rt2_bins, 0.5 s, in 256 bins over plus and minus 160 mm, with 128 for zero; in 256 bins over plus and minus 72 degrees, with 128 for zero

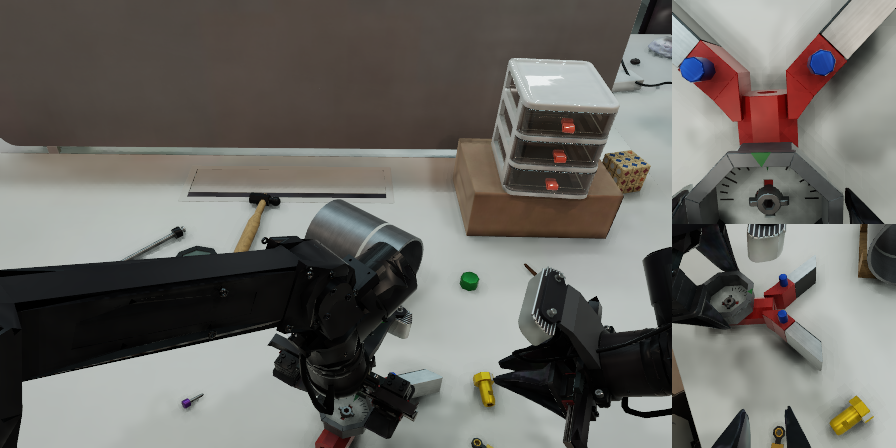R 295 -176 131, 35 72 -60, 90 -43 0, 19. L 309 -10 52, 21 -11 -97, -52 -85 -2, 75. Camera -43 1 606, 77 0 -63, 0 -100 0

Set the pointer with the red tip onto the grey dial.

0 128 132 114 109 140 122 184 126 130 138 128 128 128 36
